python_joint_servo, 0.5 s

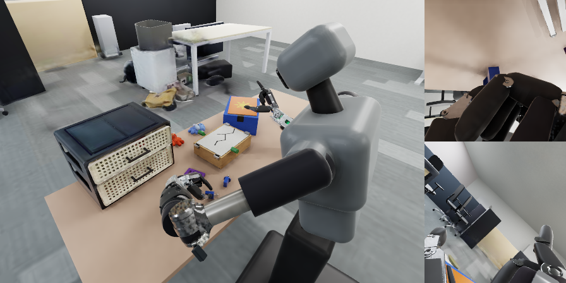R joints -15 -18 -10 -114 25 -8 -23, 392 -279 241, 88 32 35, -4 -69 73, 104, tips 23 -34 158, 11 101 145, -2 34 79, -16 33 80, -26 24 71. L joints -58 55 -66 -80 15 -32 -34, 291 165 28, -51 -49 -71, 58 -80 13, 21, tips -23 27 160, -10 57 147, 2 34 81, 17 33 81, 27 23 72. Camera -56 613 679, 49 -64 -59, -80 -61 0
right.servo_j([-0.259, -0.318, -0.179, -1.985, 0.439, -0.147, -0.404])
right.gripper.move(0.104)
right.move_thumb(0.023, -0.034, 0.158)
right.move_index(0.011, 0.101, 0.145)
right.move_middle(-0.002, 0.034, 0.079)
right.move_ring(-0.016, 0.033, 0.080)
right.move_little(-0.026, 0.024, 0.071)
left.servo_j([-1.019, 0.956, -1.155, -1.391, 0.262, -0.552, -0.594])
left.gripper.move(0.021)
left.move_thumb(-0.023, 0.027, 0.160)
left.move_index(-0.010, 0.057, 0.147)
left.move_middle(0.002, 0.034, 0.081)
left.move_ring(0.017, 0.033, 0.081)
left.move_little(0.027, 0.023, 0.072)

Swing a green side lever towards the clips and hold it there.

left.servo_j([-1.061, 1.042, -1.127, -1.471, 0.355, -0.518, -0.658])
left.gripper.move(0.030)
